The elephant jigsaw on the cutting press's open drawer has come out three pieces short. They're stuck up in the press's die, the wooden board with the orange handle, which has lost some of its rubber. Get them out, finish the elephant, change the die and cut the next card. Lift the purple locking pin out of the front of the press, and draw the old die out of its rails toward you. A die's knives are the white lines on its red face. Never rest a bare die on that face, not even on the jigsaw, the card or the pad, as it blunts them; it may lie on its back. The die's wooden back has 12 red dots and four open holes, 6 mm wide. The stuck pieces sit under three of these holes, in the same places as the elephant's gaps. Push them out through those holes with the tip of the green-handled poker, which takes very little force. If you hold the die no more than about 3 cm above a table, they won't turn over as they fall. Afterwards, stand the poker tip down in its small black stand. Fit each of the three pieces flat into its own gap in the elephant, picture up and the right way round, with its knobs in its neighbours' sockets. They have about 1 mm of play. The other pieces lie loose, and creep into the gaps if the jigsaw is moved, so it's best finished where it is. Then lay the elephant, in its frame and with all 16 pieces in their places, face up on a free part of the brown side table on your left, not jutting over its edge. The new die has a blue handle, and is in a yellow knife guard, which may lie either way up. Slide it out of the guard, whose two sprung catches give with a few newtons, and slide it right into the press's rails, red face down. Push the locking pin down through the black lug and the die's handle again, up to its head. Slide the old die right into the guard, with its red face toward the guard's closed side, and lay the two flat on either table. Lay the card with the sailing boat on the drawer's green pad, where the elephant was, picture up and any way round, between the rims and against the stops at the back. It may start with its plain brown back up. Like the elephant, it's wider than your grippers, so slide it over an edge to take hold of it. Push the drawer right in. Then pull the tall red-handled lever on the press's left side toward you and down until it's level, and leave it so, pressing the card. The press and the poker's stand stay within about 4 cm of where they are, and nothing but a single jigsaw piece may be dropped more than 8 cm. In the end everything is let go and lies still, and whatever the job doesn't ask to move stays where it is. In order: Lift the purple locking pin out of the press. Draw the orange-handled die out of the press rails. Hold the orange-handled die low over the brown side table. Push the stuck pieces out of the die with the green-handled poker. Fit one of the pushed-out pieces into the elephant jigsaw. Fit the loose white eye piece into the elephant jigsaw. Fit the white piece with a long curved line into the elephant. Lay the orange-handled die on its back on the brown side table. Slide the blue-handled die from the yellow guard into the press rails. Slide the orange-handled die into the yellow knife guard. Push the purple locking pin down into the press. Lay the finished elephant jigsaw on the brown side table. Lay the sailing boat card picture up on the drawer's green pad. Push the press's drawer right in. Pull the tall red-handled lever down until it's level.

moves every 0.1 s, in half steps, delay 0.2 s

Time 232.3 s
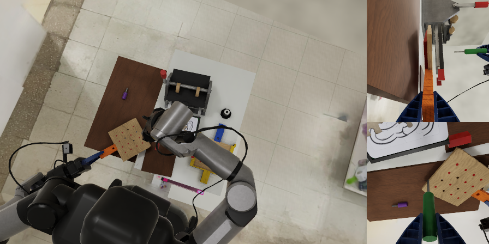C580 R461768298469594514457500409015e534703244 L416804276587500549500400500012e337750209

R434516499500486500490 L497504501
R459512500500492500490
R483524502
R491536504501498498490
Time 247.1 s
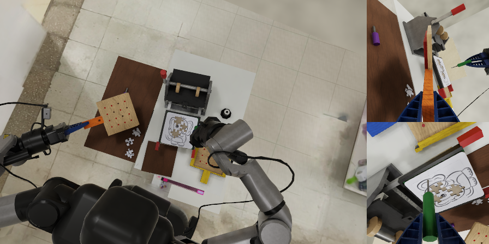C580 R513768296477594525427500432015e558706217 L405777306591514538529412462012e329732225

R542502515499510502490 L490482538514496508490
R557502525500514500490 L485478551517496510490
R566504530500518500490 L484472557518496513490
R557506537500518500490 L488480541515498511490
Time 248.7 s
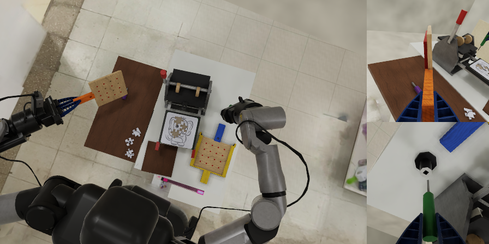C580 R543778317486594532409500459015e554711227 L400769323587518545549470418012e330740228

R501512503 L498498503532504516490
R501512503 L500500500550510526490
R501514503 L502496501554512526490
R502510501 L501496503539508517490
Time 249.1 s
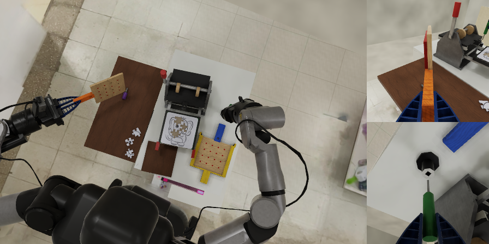C580 R543780318486594532408500460015e554712228 L400769323587518545546498411012e331746227

R503504499 L498496503554510526490
R500500500 L497498501580514541490
L498496503587516545490e532576495
L501494503589518546490e537578503
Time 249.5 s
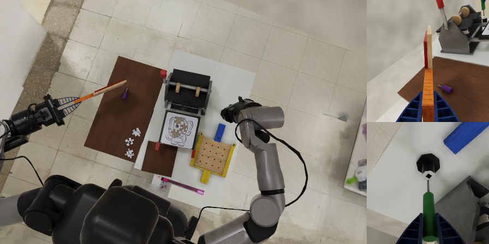C580 R544781318486594532408500460015e554713228 L400769323587518545532548418012e334755227

L502490505591518542490
L500494504588516543490
L498496503574512535490
L499494502558510528490
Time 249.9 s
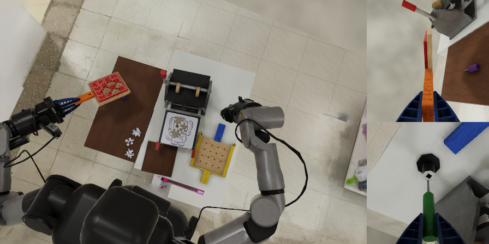C580 R544781318486594532408500460015e554713228 L400769323587519545497594467012e340767227

L499496502529506514490
L499496502506500501490e510514506
Le507510504
hold
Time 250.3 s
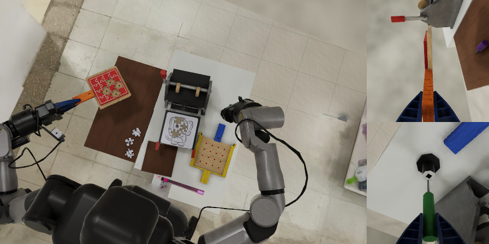C580 R544781318486594532408500460015e554713228 L400769323587518545485598491012e343772228

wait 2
R501504498
R501506498
R499512497
R502514497
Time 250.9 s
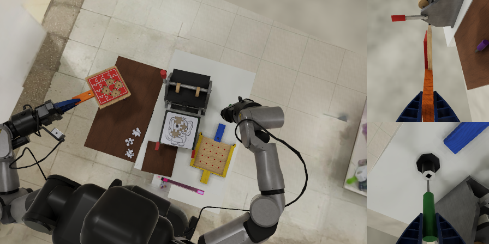C580 R543782318486594532408500460015e554713228 L400769323587517546485598492012e344773228

R502520497
R502524497
R501532498
R501536498
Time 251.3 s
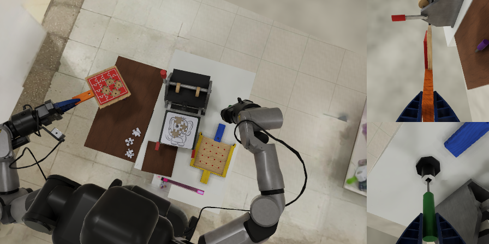C580 R543785318486594532408500460015e555715228 L400769323587517546485598492012e344773228

R499530497
R499522497
R498510499499500502523
R499504497499500502523
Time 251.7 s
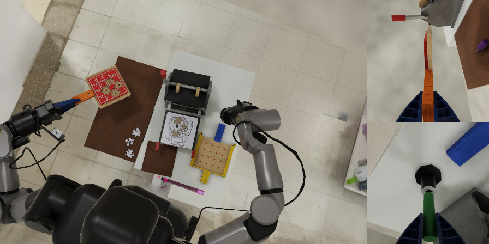C580 R544791318486594532408500460015e555717228 L400769323587517546485599492012e344773228

R501502498500500500516
R500500500
hold
hold
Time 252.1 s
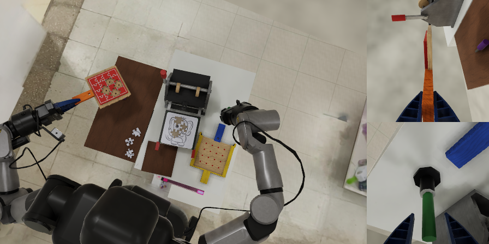C580 R543792317486594531408500460036e555717228 L400769323587517546485598492012e344773228

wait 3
R503476499
R501454498
R483440490497508498500
R465442476492516498500
R449462464489518496500
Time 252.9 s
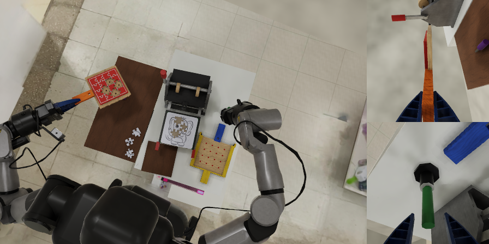C580 R543785316487595530407499464036e555714227 L400769323587517546485598492012e344773228

R447484459487520495500
R452494463487516495500
R451494470489518496500
R439496470486520497500
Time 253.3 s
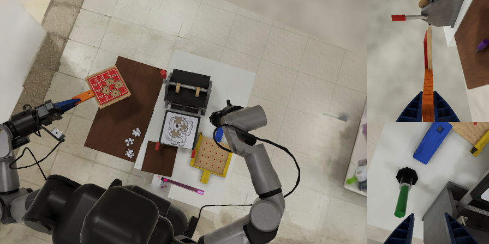C580 R533780308494597523402499479036e553707227 L400769323587517546485598492012e344773228

R443496475488514498500
R440496489489516499509
R433500497488520500509
R427500503488518500500
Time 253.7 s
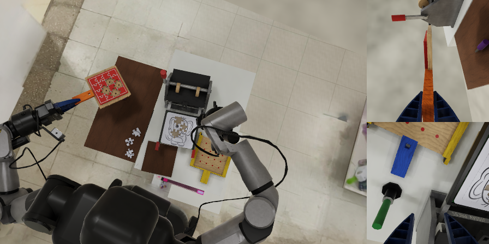C580 R521779303498599514400499495040e548704232 L400769323587517546485598492012e344773228

R435498502489520499500
R441498503491518500500e451482534
R451498502493512501500e456482525
R465498505496510500500
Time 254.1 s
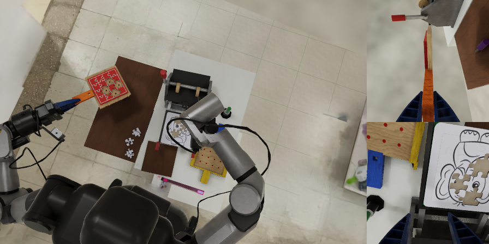C580 R507779303499600506401498510044e539702240 L400769323587517546485598492012e344773228

R470500504496510500500
R477500501496508500500
R479500500496506500500
R483500502
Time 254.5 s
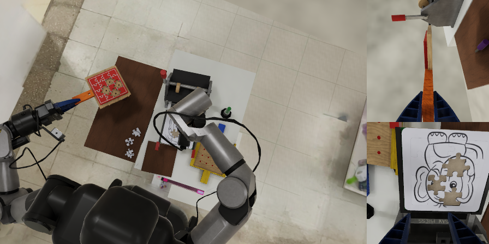C580 R501779304500600503401499517044e533700244 L400769323587517546485598492012e344773228

R484500500497504501500e481488505
R485498498497506501500e481486505
R489498503
R487500502498504499500
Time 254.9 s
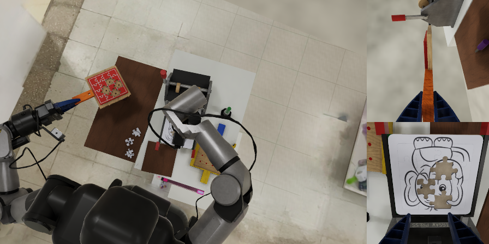C580 R498779304499600501402499521044e529700245 L400769323587517546485598492012e344773228

R492500502
hold
hold
hold
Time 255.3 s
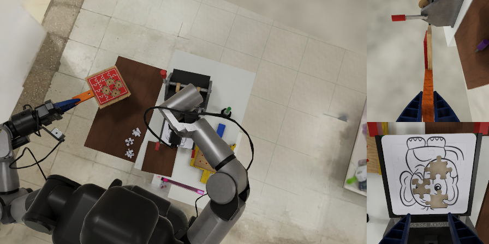C580 R496779304500600500403500523044e527699246 L400769323587517546485598492012e344773228

hold
R488502498500504500507
R477504496500510500507
R454508492500518500500
R436512491500526500500
R426512488500528500500
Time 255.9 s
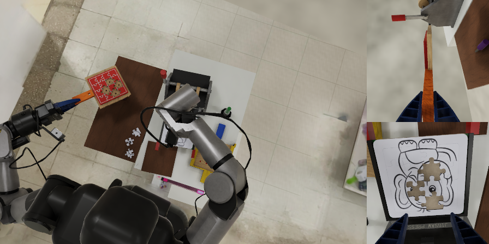C580 R491780304500600500405500532051e524699247 L400769323587517546485598492012e344773228

R428512489500528500500
R449508492500518500500
R451510493500518500500
R439512493500528500500
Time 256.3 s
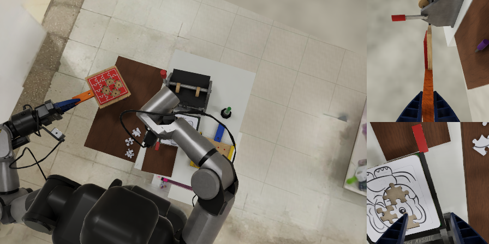C580 R478782301500600500413500550051e516698250 L400769323587517546485598492012e344773228

R448508494500518500500e472514514
R450506495500518500500e473518512
R434512490499528502500
R448510491500520500500
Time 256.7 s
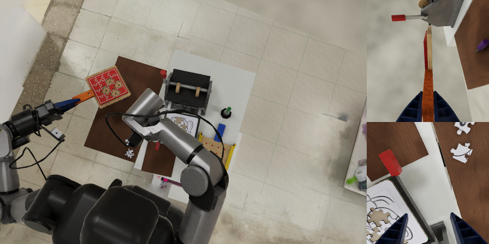C580 R467784300500600500424500565051e509699252 L400769323587517546485598492012e344773228

R450510495502520501500
R438516495502530501500
R453512494500518500500
R470528497500520500500e480530511
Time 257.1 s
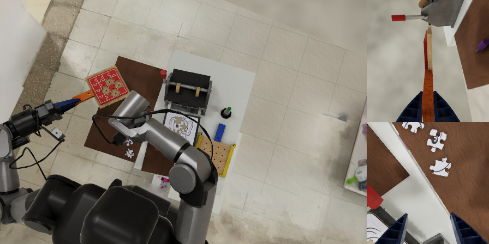C580 R455787298500600500438500579051e502702254 L400769323587517546485598492012e344773228

R473546499500530500500e483540513
R475540491496518502500
R490532497499512502500
R499534502500514500500
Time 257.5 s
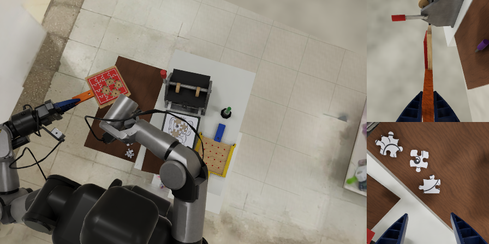C580 R449793297500600500450500587051e497707256 L400769323587517546485598492012e344773228

R501536498500512500500
R500530500500510500500
R501524498500508500500
R498518499500506500500
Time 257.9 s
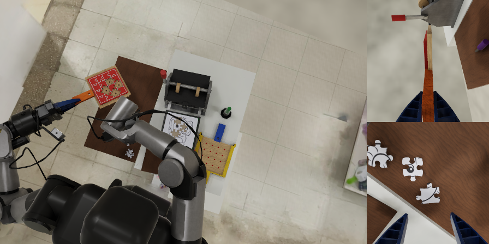C580 R449799298500600500459500591051e496710257 L400769323587517546485598492012e344773228

R501516498500504500500e502520504
R500516500500506500500e504520505
R496516495497506501500
R498516499500506500500
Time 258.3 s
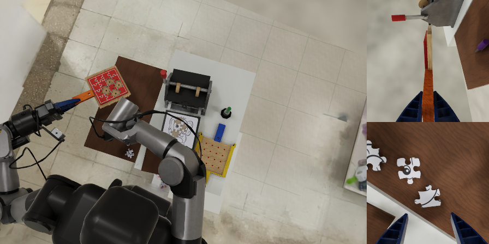C580 R450803298500600501463499593051e496712257 L400769323587517546485598492012e344773228

R500512500
R500506500
hold
hold
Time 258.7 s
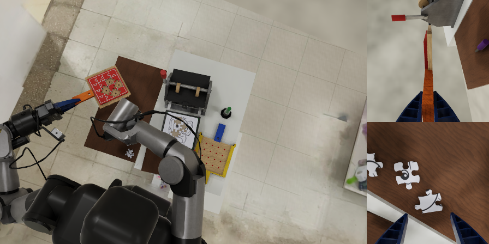C580 R449805298500600501466499594051e496714258 L400769323587517546485598492012e344773228

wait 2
R498510499
R498518499
R498516499
R500514500
R499514502500498500500
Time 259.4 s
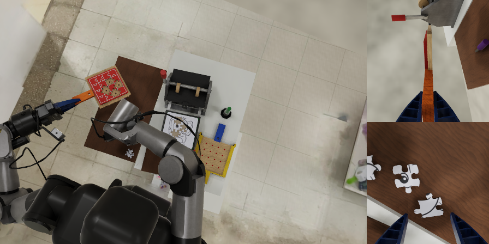C580 R449807298500600500465500594051e495715258 L400769323587517546485598492012e344773228

R500514500
R498512499
R500512500
R500510500
